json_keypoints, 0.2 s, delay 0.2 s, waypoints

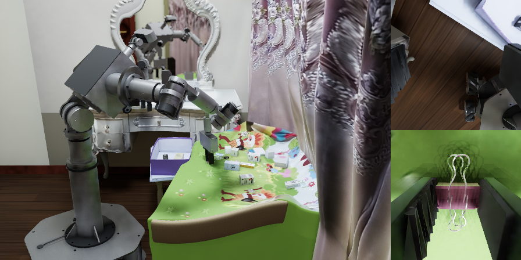R 445 -115 20, 8 -1 -100, -20 -98 0, 31. L 351 451 212, -1 0 -100, 3 -100 0, 72. Camera -655 -1512 852, 55 76 -34, 81 -58 0
{"right": {"points": [435.5, -113.4, 139.4, 450.2, -90.1, 19.8, 439.7, -140.2, 19.7]}, "left": {"points": [352.3, 450.9, 332.3, 352.0, 405.0, 212.3, 349.5, 496.9, 212.3]}}

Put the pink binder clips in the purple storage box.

{"right": {"points": [421.0, -97.4, 228.0, 436.8, -72.2, 109.1, 433.2, -122.2, 108.6]}, "left": {"points": [353.0, 447.9, 332.3, 352.6, 401.9, 212.3, 350.2, 493.9, 212.3]}}
